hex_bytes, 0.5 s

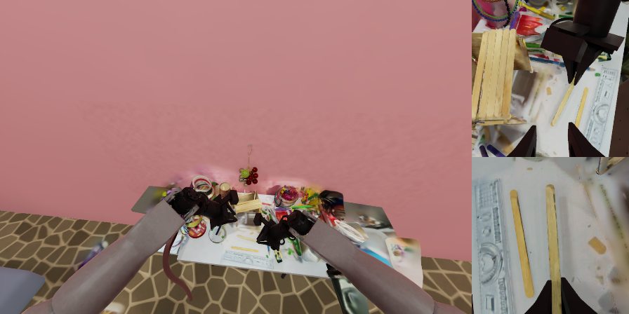R 99 722 306, -60 80 5, 33 20 92, 7. L -9 577 330, 70 70 13, 19 0 -98, 25. Base. Camera 755, 0 65 76, 100 0 0

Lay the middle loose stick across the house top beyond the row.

9FD7885879DC789593F1582980D8507F67FE802B56800800800
